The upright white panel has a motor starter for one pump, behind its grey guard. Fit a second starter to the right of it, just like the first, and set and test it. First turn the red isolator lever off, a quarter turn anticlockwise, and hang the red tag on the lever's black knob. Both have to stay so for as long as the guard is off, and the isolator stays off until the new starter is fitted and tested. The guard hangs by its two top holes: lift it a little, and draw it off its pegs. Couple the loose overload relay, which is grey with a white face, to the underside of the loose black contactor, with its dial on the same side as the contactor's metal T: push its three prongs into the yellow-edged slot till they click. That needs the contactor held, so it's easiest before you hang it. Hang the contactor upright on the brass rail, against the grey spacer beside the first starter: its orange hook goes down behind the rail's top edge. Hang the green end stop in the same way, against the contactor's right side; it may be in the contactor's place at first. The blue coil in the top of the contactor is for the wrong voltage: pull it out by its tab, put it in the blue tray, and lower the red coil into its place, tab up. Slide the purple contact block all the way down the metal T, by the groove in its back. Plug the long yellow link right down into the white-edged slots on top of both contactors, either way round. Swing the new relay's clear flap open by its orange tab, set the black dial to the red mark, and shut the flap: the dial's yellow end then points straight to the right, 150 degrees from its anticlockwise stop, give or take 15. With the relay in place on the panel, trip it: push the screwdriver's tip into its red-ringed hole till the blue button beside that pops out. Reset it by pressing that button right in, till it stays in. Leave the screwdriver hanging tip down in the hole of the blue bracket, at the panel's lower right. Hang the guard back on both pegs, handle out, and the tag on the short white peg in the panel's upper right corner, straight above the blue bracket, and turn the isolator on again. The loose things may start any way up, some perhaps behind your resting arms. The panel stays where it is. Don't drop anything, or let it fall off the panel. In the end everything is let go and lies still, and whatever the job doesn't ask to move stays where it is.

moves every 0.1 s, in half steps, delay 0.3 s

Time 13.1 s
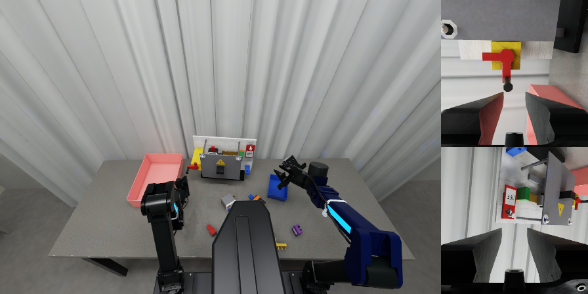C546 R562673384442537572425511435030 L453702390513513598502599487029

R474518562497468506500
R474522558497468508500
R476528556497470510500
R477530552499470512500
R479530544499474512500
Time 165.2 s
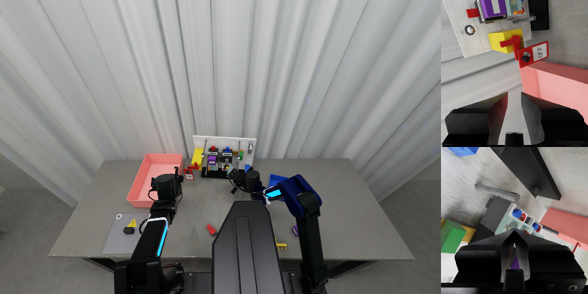C546 R515711402453537580436549440000 L450678373501550587478585452018

R462500520
R471500523
R479500526
R492500523
R500500518
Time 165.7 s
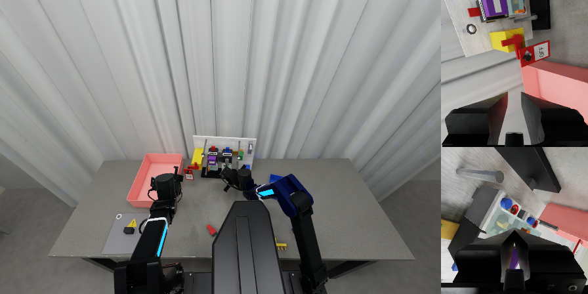C546 R506711406452537580436548440000 L450677373501549587478585452018

R503500512
R501500508
R499500490
R498500478
R496498478
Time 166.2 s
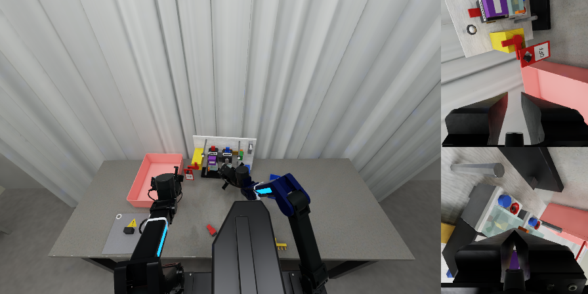C546 R505711408453537580436548440000 L450677373501549587478585452018

R494490481
R497490486
R497494486
R497494486
R497494488
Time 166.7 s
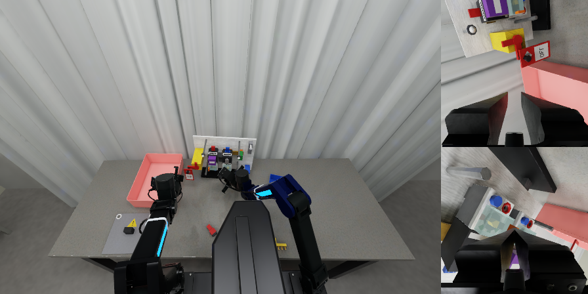C546 R505712402453538580437548440000 L450677373501549587478585452018

R497492488
R497492488
R499492494
R498492500
R500494502
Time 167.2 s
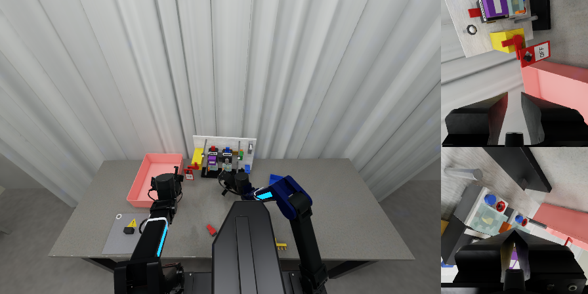C546 R504712398453538580437548440000 L450677373501549587478585452018

R500494502
R500494502
R498494504
R498494502
R498496502
hold
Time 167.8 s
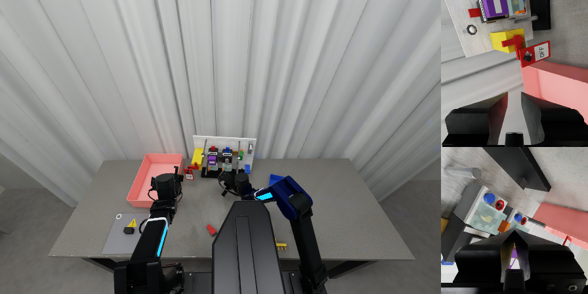C546 R504711398453537580436548440000 L450677373501549587478585452018

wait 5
R516494506506498499500
R533488511514498497500
R552480519525496492500
R564472525531496491500
R547474517527494493500
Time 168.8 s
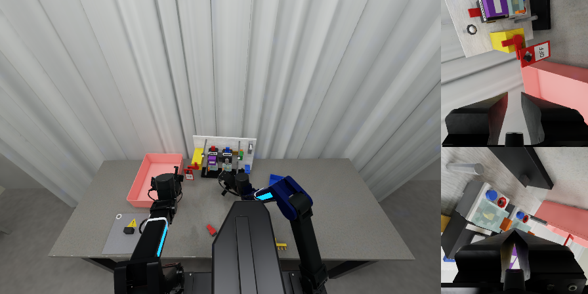C546 R508710400453533582436552443000 L450677373501549587478585452018

R547474517529494491500
R553474517531494487500
R545482515525496489500
R549486513526498487500
R551484513530496483500
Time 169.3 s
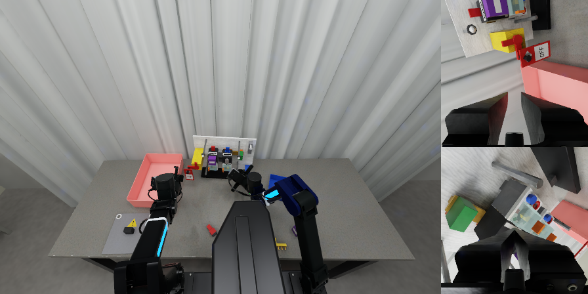C546 R519703405453517586440566454000 L450677373501549587478585452018

R541490510524498486500
R545488511524500486500
R545488511528500483500
R546488521528500483500
R537488528524502482500
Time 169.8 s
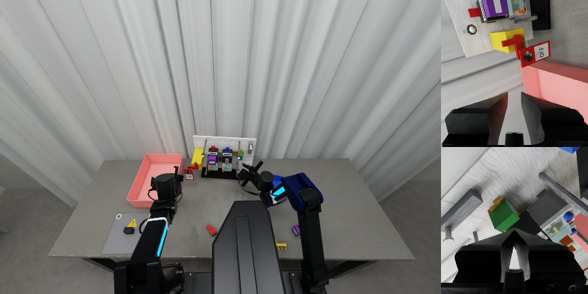C546 R532697410454501589448580471000 L450677373501549587478585452018

R507492531513500489500
R491500529505498492500
R485510527
R488516515
R491518511
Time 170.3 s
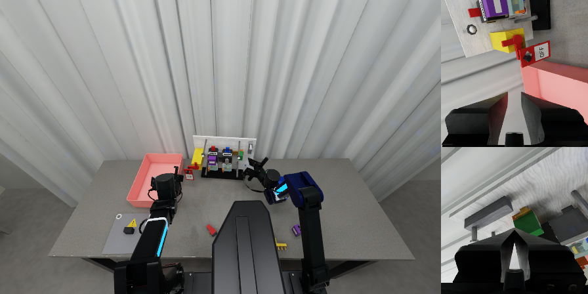C546 R537692417455491589454587485000 L450677373501549587478585452018

R491516513
R490516515
R491516513
R493516513
R493516513
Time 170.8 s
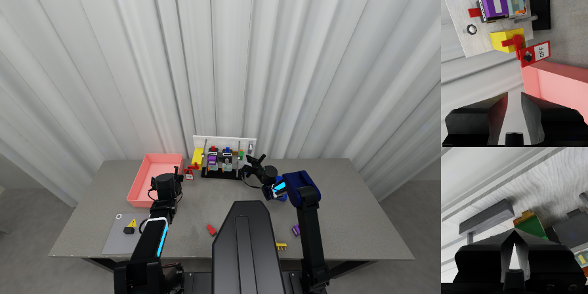C546 R535692421454492588454587484000 L450677373501549587478585452018

R495516510
R498518504
R500516502
R500516500
R500516500
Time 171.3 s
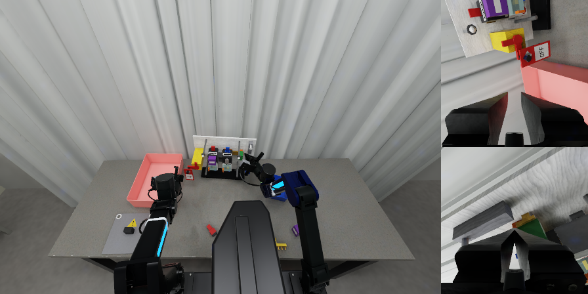C546 R533692423454492588454587484000 L450677373501549587478585452018

R500516500
R500512500
R500508500
R500504500
hold
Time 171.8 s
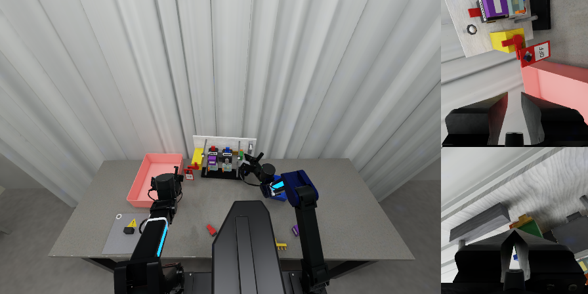C546 R534694423454494588455588483000 L450677373501549587478585452018

hold
hold
R492502501500502500500
R484502502
R478500502
R478498502
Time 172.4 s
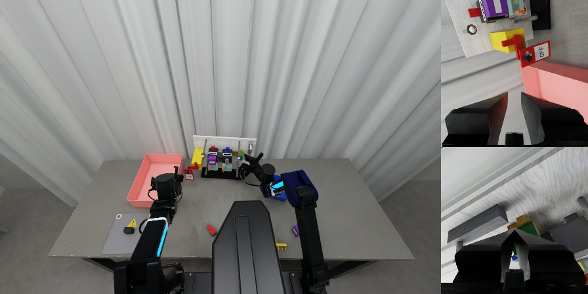C546 R533695423454494589455588483000 L450677373501549587478585452018

R478498504
R474498503
R474498501
R474498501
R484498500
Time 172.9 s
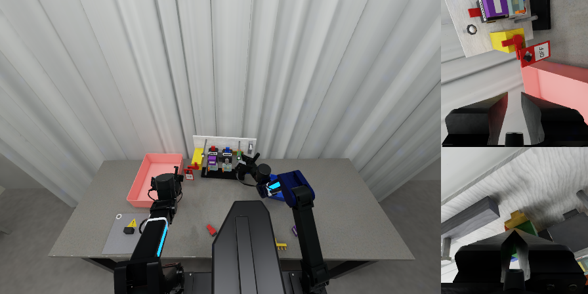C546 R528695424455494589455588483000 L450677373501549587478585452018

R486498501
R486498503
R482498502
R482500502
R484500502
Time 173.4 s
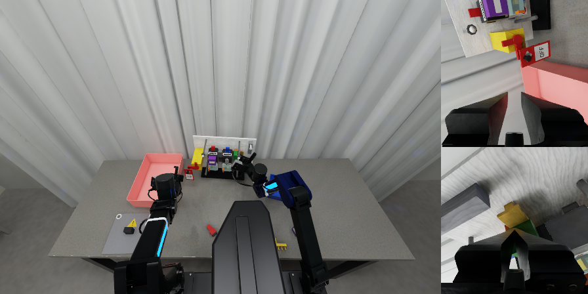C546 R524694424455494589455588483000 L450677373501549587478585452018

R482498500500500502500
R480498498
R482498496
R482498494500492502500
R481498494500492502500
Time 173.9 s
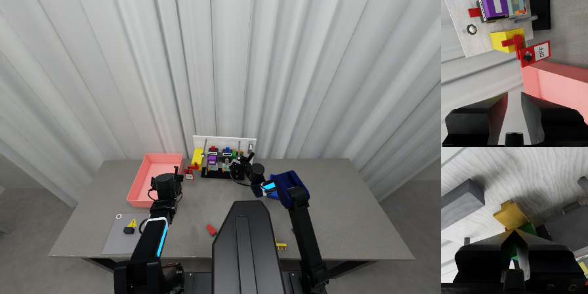C546 R523695425458494591454588485000 L450677373501549587478585452018

R481498492500492502500
R481498492500492500500
R483498492500492500500
R482498494500492500500
R482498494500492500500
R485498492502494500500
R492498495
R492498495
R492498495
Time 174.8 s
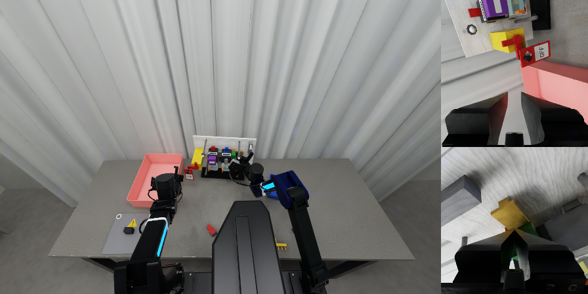C546 R522695425457495590454587484000 L450677373501549587478585452018

R494498495
R494498497
R494498497
R494498497
R494498497
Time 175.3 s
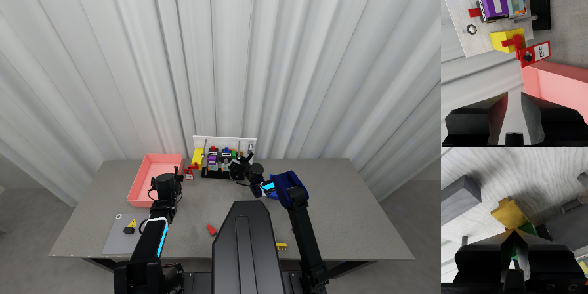C546 R522695425457494590454587484000 L450677373501549587478585452018

R494500497
R494498497
R494498497
R496500498
R494500497
R496500498
R496500498
R496500498
R496500498
R508500497 L509500507497506506500
R521500494 L520500516495510512500
R533504471 L539504530492516521505
R547504455 L550506537491520529505
R565492452496512500500 L547506535491520529508
R586478463494524499500 L539506530491518525505
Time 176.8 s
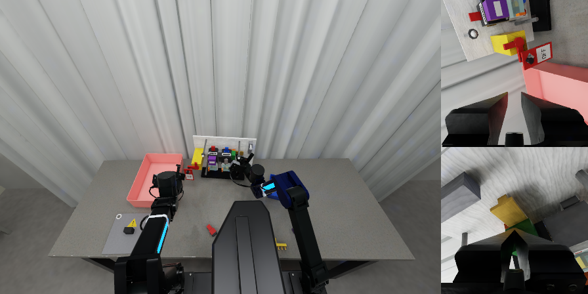C546 R521695421452494587455588482000 L454676377503551586471583452019

R613468477494538499500 L534506526492516523500
R605480499496538500500 L523506514492512517500
R606480503492540499500 L520506516494512518505
R615474498488544497500 L526506521494514519505
R621464492488546497500 L534506526494516521500
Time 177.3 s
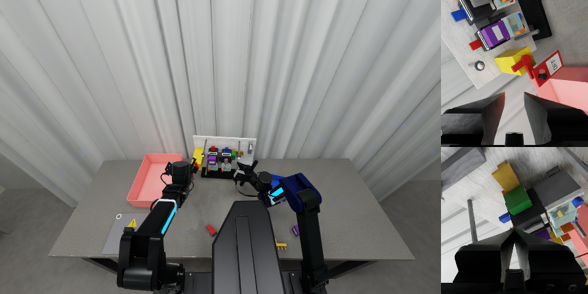C546 R524690404445496584458588476000 L464677385505556582449573454027

R608478503490542497500 L524506517494512516500
R609486499486542497500 L522508516494512516505
R616484490484544496500 L524508519492514519505
R622474482486546497500 L532506523492518521500
R609486495488544497500 L522506516494514518500
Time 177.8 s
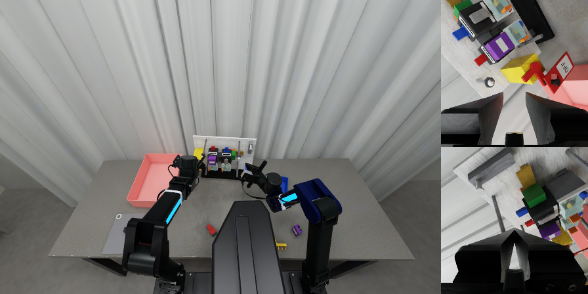C546 R533683397450502587458587474000 L470677390507559580438565457032

R609492491486542497500 L522508516494512518505
R616490482484544494500 L526508521494514519505
R623480474484546494500 L532506523494518521500
R610490487488544495500 L523508514494514516500
R608498485486542495500 L521508514494512516500
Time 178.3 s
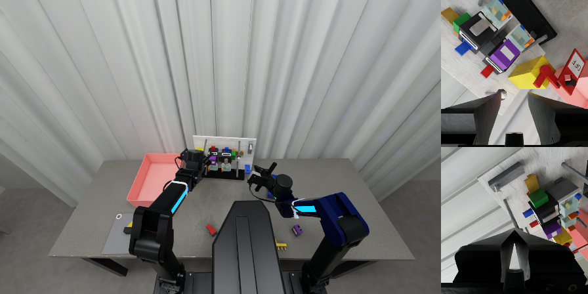C546 R544676388458509590458586472000 L477677395508563578425555463038

R615498476484544494500 L526508521494514519500
R624488466484546494500 L532508523494518521500
R609498479486542495500 L523510514494514516500
R607504475484542494500 L521510514494514516500
R614504467484544494500 L524508521494516519500
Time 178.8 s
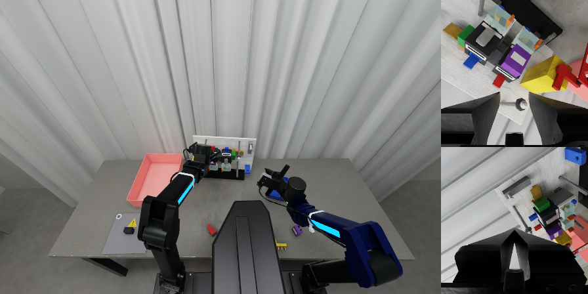C546 R556670377467516593457585470000 L485677401509566575414543473039

R621496458485546492500 L532508523494518521500
R603502472487542493500 L525510515494514516500
R604508470487540493500 L526512519494516519500
R610508463485542492500 L533510528494520523500
R602502468489540493500 L528510523494518521500
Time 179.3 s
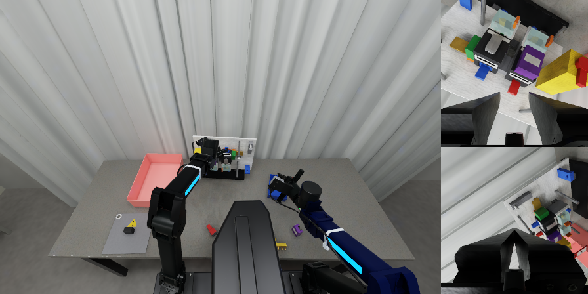C546 R566668369475523594456583467000 L491677405510569572407533481039

R587508477491536491500 L530512519492520521500
R580506484493534491500 L530510521494520521500
R576502488495534491500 L528512521494520521500
R569504493495532491500 L517514510494512516500
R564502499497530492500 L515512508495510514500
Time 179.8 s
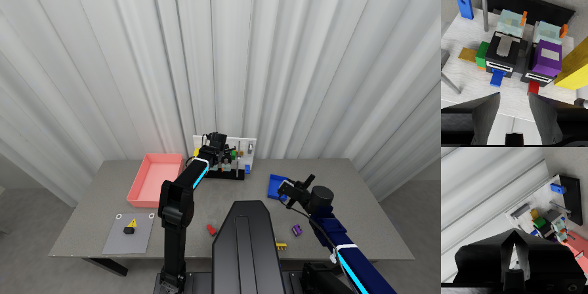C546 R574668362481529594454582465000 L498677412510571569402518495039

R562500500499530492500 L513510509495510512500
R562498502499530492500 L513510509495510512500
R562496502499530492500 L513514507495510510500
R562498502499530492500 L511514507495508510500
R550498501501526494500 L511512507497508510500
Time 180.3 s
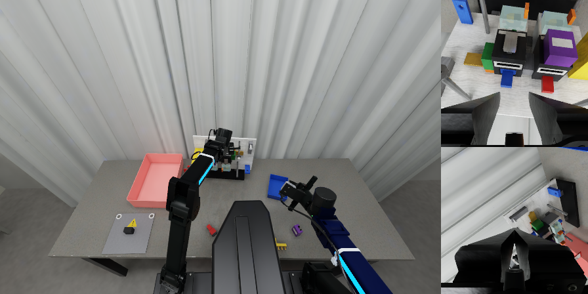C546 R575669360482531593454581464000 L503677415509574567400508504039

R538500502501520494500 L512512505497508510500
R528500501500516496500 L510510505495506508500
R518500500500510498500 L504512502496504504500
R510500501 L500514498
R504500500 L500514498
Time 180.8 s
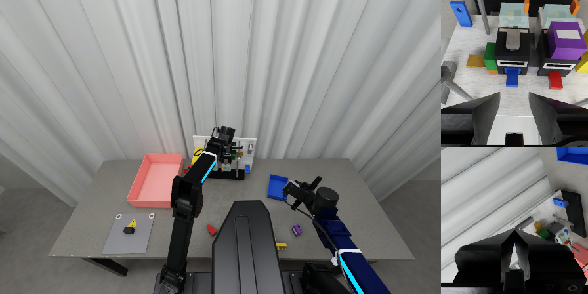C546 R581669360493532595453582469000 L506677417508574566400503509039

L502508498
L502506498
L502506498
L502506500
L502504500
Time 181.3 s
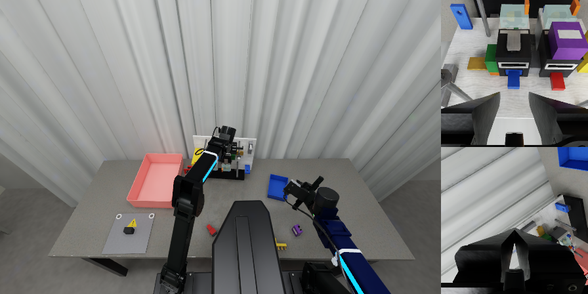C546 R583669360495532595453583470000 L506678417508575565400503510039

hold
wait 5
L501514510
L502524518
L500524518
L500518518
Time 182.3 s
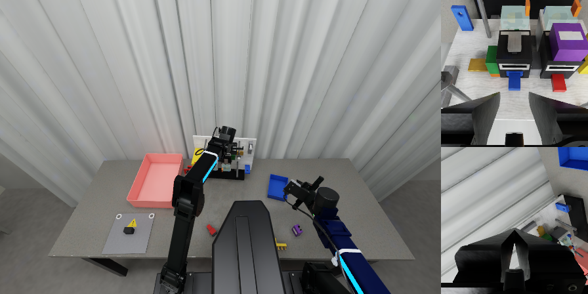C546 R583669360495532595452583470000 L506679418509575565401503510039

L500510518
L500512516
L499512514
L497508512
L497508512
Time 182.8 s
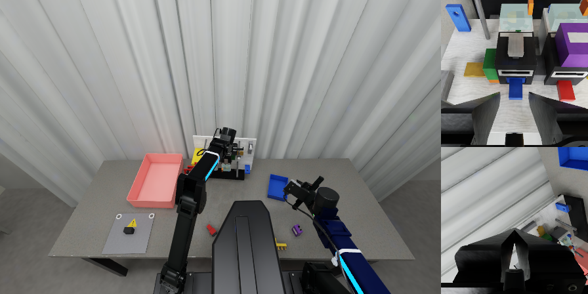C546 R583669360495532595452583470000 L507684421509576565401503510039

L499510512
L499510512
L499504508500500502461
L498500504500500500461
L496500500500498500474
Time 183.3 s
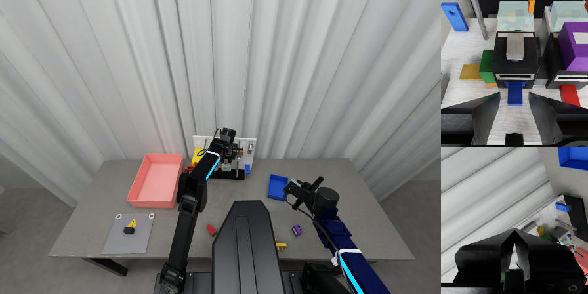C546 R583669360495532595452583470000 L507687423509576565401503510039

L498500500500500500481
L498500500500500500481
L498500498500500500481
hold
hold
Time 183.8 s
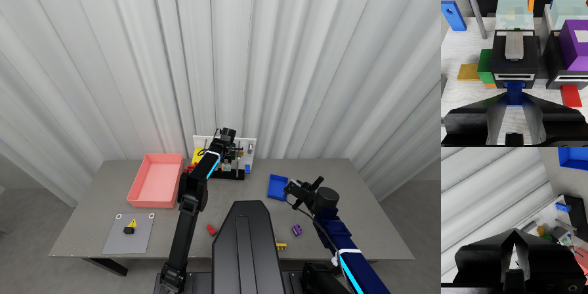C546 R583669360495532595452583470000 L507687424508576565401502510020

hold
hold
L498494500
L500490500
L500486498
L500486498
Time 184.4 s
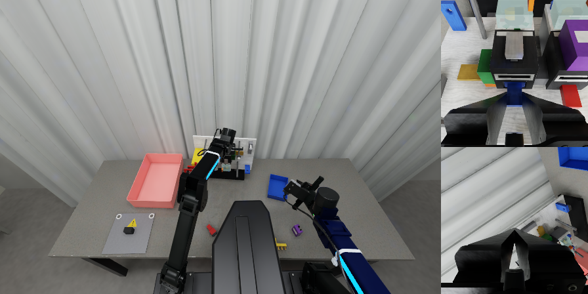C546 R583669360495532595452583470000 L507687424508575565401502510020

L500492498
L502496498
hold
hold
hold
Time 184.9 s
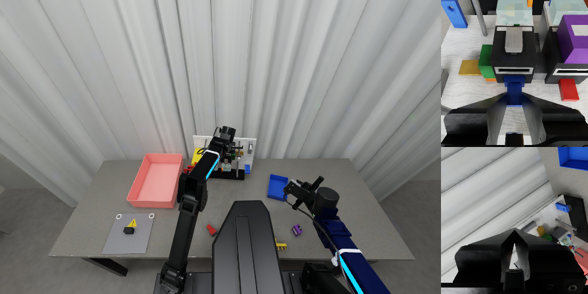C546 R583669360495532595452583470000 L507684424509575565401503510020

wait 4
R494506501501498508514 L498492500
R486510503503496514507 L498482500
R469518507503492528506 L498474500
R461520508504488537500 L500474498
R455522509504486543509 L500476496
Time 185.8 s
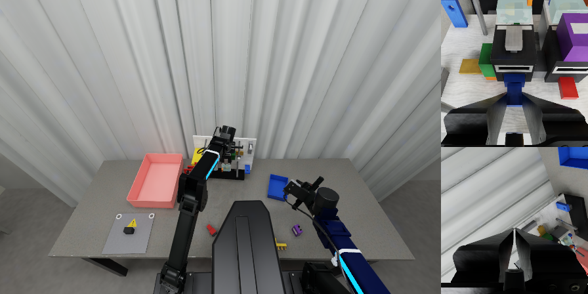C546 R581670361493530595448580470007 L507682424509576565401502510020

R453518509505486545508 L500478496
R453518509503486547511 L498482480
R453518507501484546507 L498484462
R453518507501482544511 L506480444502504496490
R453518505500482542508 L512476437505506492490
